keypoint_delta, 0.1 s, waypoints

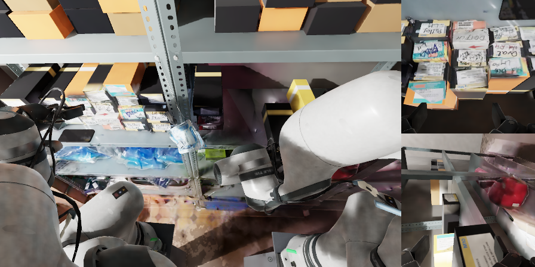R 343 644 349, 89 31 34, -29 95 -11, 89. L -450 432 431, 7 54 84, -100 0 8, 89. Camera 711, -3 81 58, 100 4 0

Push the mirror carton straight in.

R515489517501501503495508499
